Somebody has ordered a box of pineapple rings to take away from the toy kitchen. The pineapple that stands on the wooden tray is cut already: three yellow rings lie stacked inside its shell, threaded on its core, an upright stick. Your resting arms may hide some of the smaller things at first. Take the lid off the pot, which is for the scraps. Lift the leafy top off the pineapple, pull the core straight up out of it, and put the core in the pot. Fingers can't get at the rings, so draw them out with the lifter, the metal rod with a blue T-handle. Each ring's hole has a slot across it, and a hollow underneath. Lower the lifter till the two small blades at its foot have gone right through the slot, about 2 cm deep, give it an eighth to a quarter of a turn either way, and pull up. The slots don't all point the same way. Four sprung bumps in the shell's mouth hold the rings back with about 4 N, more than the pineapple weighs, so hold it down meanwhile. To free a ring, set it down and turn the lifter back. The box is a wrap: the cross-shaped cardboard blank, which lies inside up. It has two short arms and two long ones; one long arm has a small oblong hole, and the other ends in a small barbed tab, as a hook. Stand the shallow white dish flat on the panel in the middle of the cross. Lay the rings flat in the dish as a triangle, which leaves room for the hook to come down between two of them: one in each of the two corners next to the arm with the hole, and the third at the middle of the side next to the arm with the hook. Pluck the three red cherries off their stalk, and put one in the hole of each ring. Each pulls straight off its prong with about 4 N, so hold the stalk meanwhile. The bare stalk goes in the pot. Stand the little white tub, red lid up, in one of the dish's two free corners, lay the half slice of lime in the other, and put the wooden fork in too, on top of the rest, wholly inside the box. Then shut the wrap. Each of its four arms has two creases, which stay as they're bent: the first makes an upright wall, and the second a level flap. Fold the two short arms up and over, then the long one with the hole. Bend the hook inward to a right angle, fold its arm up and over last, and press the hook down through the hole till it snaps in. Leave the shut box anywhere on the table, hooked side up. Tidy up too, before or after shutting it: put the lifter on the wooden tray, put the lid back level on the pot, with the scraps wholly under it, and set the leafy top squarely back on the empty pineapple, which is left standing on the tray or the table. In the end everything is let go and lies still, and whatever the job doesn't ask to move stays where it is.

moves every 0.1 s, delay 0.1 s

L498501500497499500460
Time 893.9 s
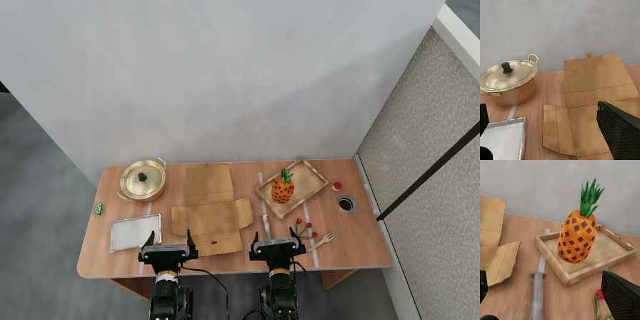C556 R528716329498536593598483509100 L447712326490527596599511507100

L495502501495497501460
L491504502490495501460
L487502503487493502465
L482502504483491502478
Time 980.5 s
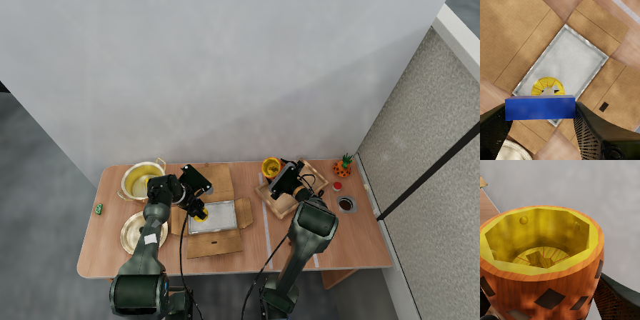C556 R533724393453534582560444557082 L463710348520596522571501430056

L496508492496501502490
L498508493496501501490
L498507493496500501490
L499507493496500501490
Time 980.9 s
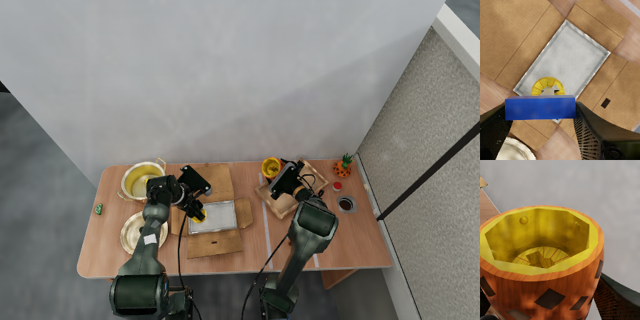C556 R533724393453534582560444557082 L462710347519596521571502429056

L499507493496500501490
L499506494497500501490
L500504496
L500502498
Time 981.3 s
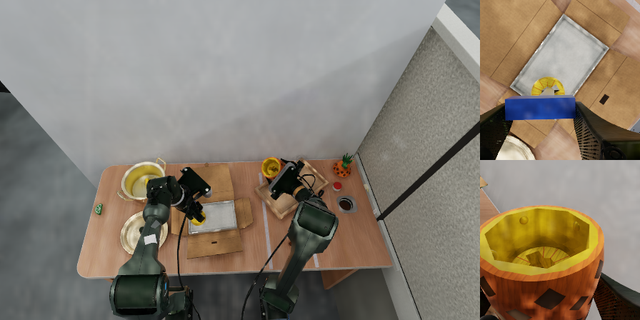C556 R533724393453534582560444557082 L462712346518596519571500429056

hold
hold
hold
L500507499
L500512498
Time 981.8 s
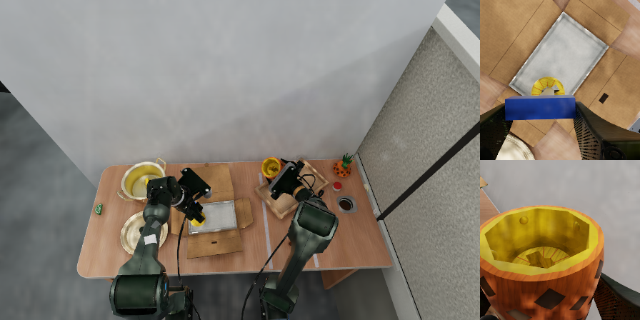C556 R533724393453534582560444557082 L462712345518597518571500429056

L500511499
L500510502
L500509504
L500509504
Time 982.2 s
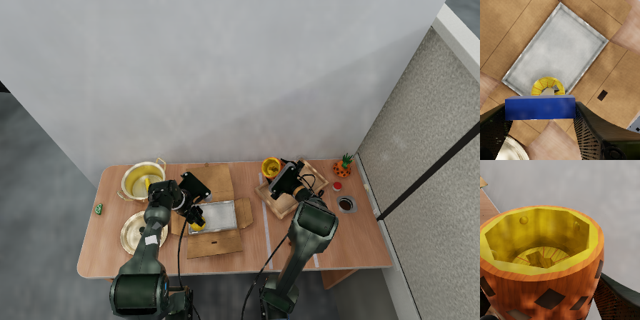C556 R533724393453534582560444557082 L461716344518597517572499430056

L500506504
L500506503
L500507502
L500508502
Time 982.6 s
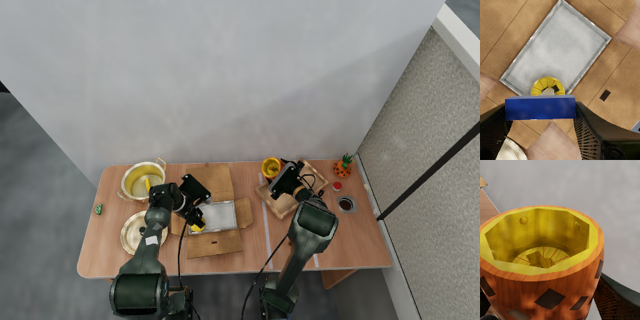C556 R533724393453534582560444557082 L461718343517597517571500430056

L500506503
L500503503
L500501504
L500501504501496499490
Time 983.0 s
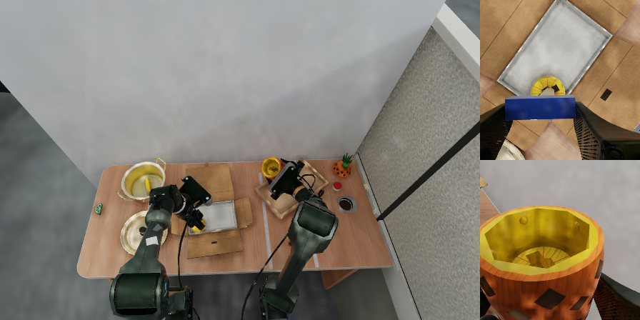C556 R533724393453534582560444557082 L461720343518597517571500429056

L500501504501492499490
L500501504501486499490
L499500504502481499490
L499499504502479500490
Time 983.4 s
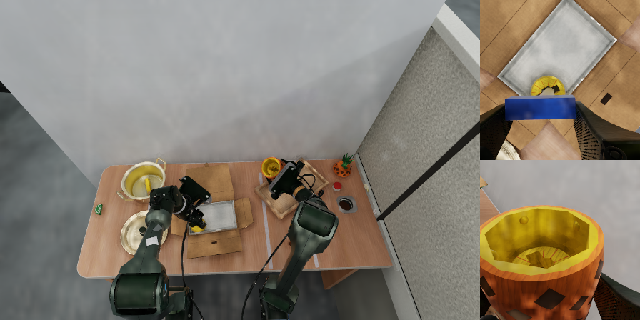C556 R533724393453534582560444557082 L461720343516597518579498439056

L500498504502478500490
L500498504502478500490
L500498504503478500490
L500499504503481500490
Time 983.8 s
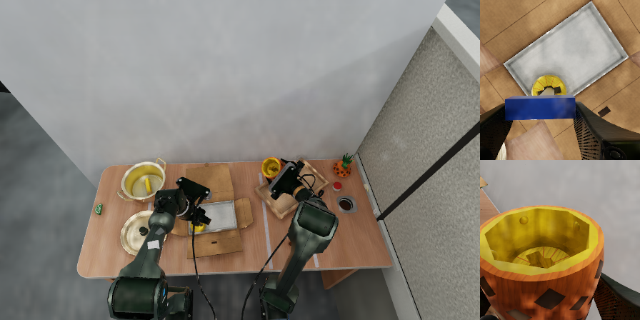C556 R533724393453534582560444557082 L461720343510597521592499461056

L499499504503484500490
L500498504502490500490
L500498504502495500490
L500498504
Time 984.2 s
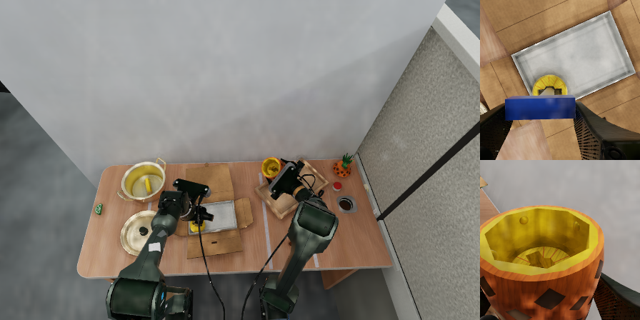C556 R533724393453534582560444557082 L461721343506597522597500474056

L500498504
L501498504
L501498504
L501498504
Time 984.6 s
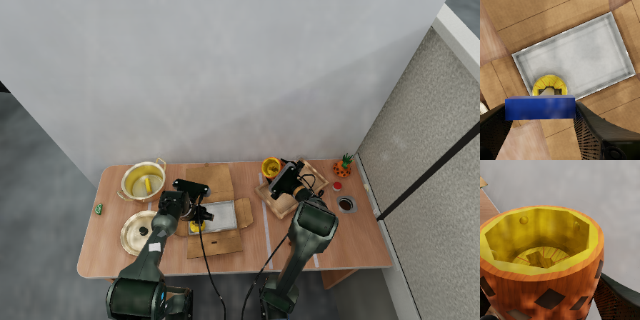C556 R533724393453534582560444557082 L461721343506597523597500475056

L501498504
L500498502
L500498502
hold
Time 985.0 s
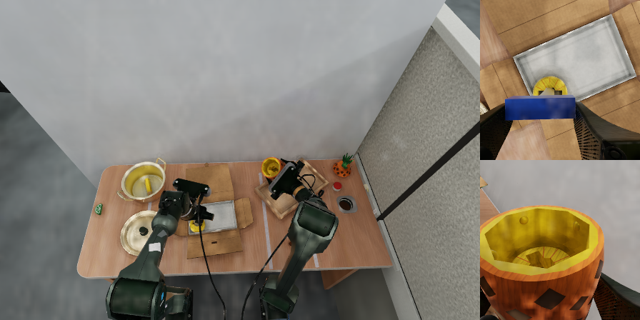C556 R533724393453534582560444557082 L461720344506597524597500475056

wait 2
L500500499500502500490
L501500498500503500490
L501500498
L501501498
L501494498
L501487498
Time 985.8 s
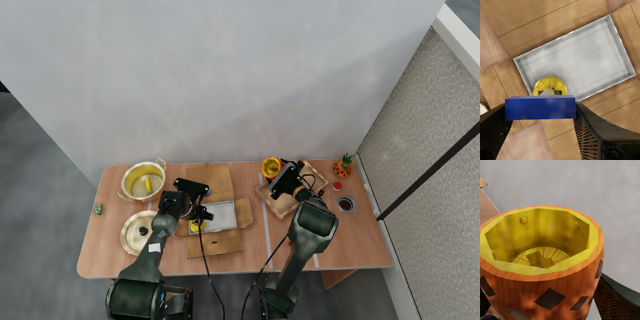C556 R533724393453534582560444557082 L461720344506597525596501472056

L501473498
L501464497
L514466501501502497490
L525473505503503494490
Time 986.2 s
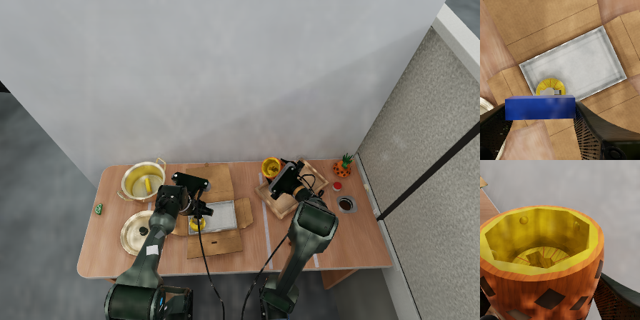C556 R533724393453534582560444557082 L462709345507596527596501471056

L531481507504503492490
L535484510505503491490
L538485512507502490490
L540486516508502490490
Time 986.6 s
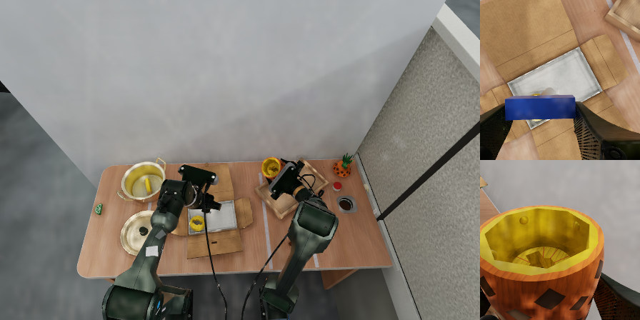C556 R533724393453534582560444557082 L472703349516593534594496467056

L541486517508502489490
L541486518508503489490
L540486518508503489490
L541486518508503489490
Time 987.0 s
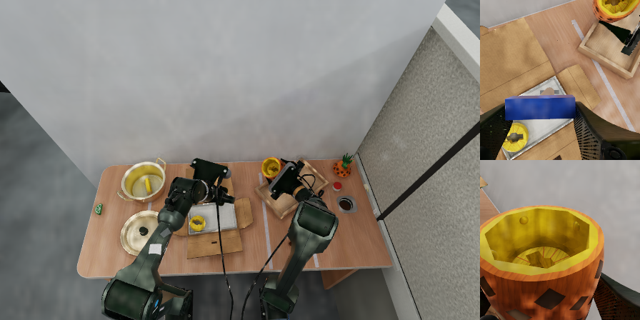C556 R533724393453534582560444557082 L483699354525587542592491463056

L541486518508503489490
L541486518508502490490
L539486517508502490490
L536487516507502490490
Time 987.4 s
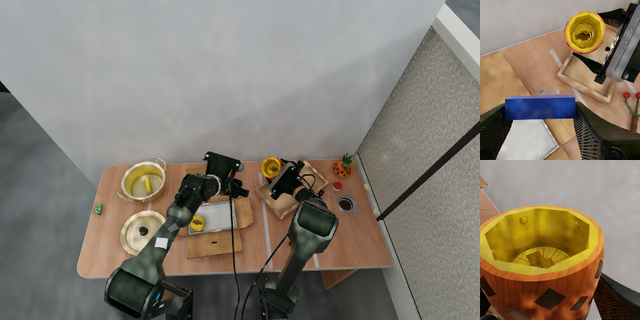C556 R533724393453534582560444557082 L498694360537578550589485457056

L530489514506502492490
L525491512505501493490
L520493509504501495490
L517494508503501495490
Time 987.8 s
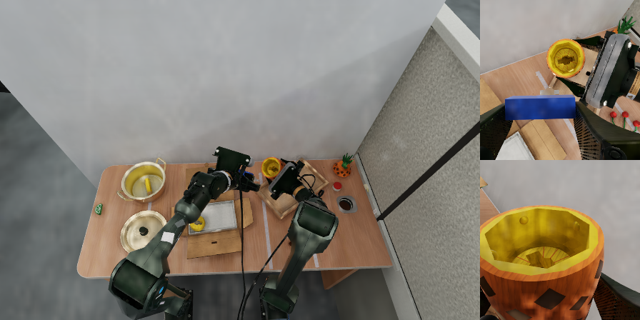C556 R533724393453534582560444557082 L505691364543573554587483454056

L514496507502501496490
L513496506502500496490
L512497505502501497490
L512497505502501497490
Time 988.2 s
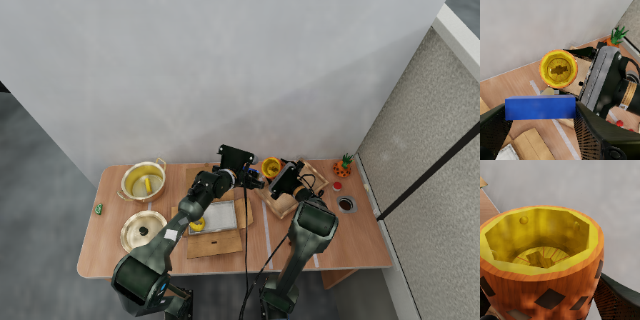C556 R533724393453534582560444557082 L509689366546569556586481452056

L511497506501501497490
L511497505501500497490
L508498504
L506499503
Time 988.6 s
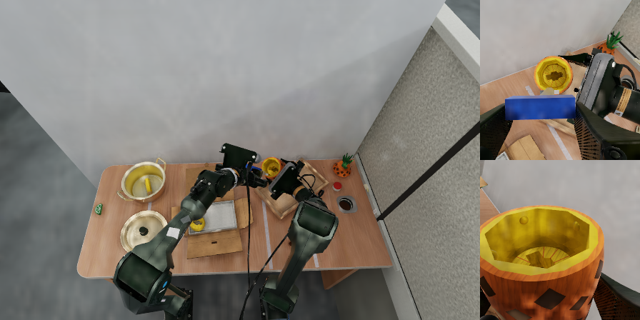C556 R533724393453534582560444557082 L511688367548568556585480452056

L503499503
L503500502
L503500502
L503500502
L502500502
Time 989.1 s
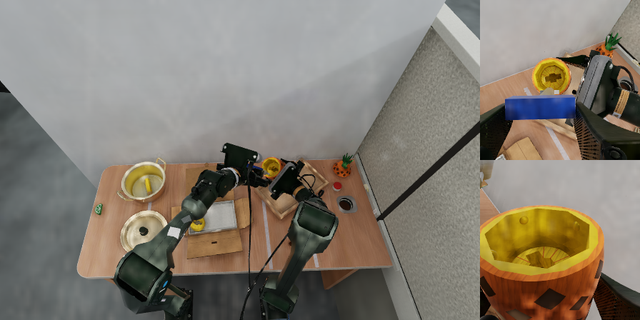C556 R533724393453534582560444557082 L512688367548567556585479452056

hold
hold
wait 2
L504502505498497498490
L509504511496493497490
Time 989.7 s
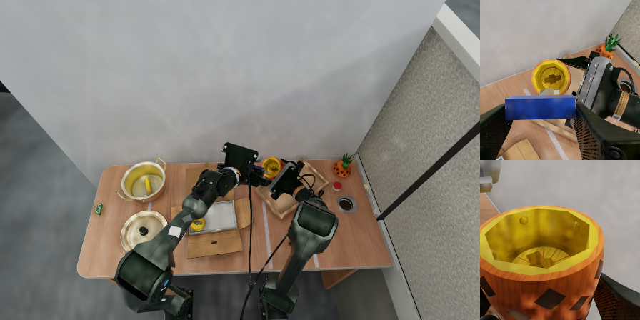C556 R533724393453534582560444557082 L513688368548567556585478453056

L513506516494489495490
L514508518493487495490
L508506513495491496490
L507509509498495498490
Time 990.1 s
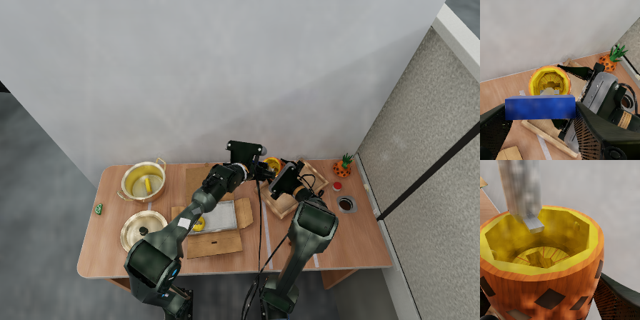C556 R533724393453534582560444557082 L517690373545568558589472464056

L506510507
L507511507
L503508504
L502507503
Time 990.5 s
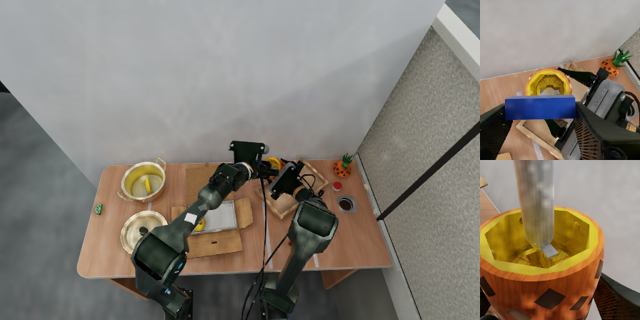C556 R533724393453534582560444557082 L519694375544568558589470467056

L502507503
L503509503
L503510502
L503510502
